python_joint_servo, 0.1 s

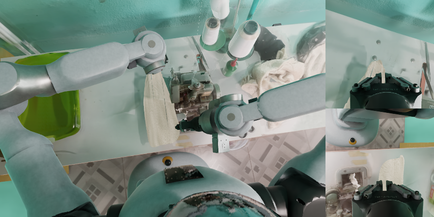R joints -141 -44 77 142 -21 -10 -37, 234 -38 137, 11 43 -89, 0 90 44, 9. L joints 160 61 -108 -100 -163 -2 -67, 491 2 131, 28 -10 -95, 23 -96 17, 9. Camera 114 36 981, 23 -3 -97, -14 -99 0
right.servo_j([-2.452, -0.772, 1.339, 2.473, -0.369, -0.169, -0.648])
right.gripper.move(0.009)
left.servo_j([2.792, 1.061, -1.882, -1.738, -2.843, -0.038, -1.177])
left.gripper.move(0.009)

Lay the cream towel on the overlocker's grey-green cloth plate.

right.servo_j([-2.451, -0.766, 1.330, 2.472, -0.376, -0.163, -0.648])
right.gripper.move(0.000)
left.servo_j([2.795, 1.071, -1.885, -1.735, -2.847, -0.042, -1.176])
left.gripper.move(0.000)
